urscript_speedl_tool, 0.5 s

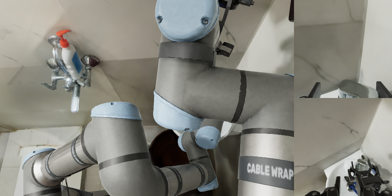R 100 467 328, 25 87 43, 87 0 -50, 28. L 231 815 394, 37 35 86, 92 -1 -39, 85. Camera 904, -11 92 37, 99 12 0

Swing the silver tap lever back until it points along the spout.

speedl(in_tool([0.000, 0.000, 0.000, 0.00, 0.00, 0.00]), a=5) # right
rq_move(173) # right
speedl(in_tool([-0.008, -0.018, -0.019, 0.00, 0.00, 0.00]), a=5) # left
rq_move(8) # left
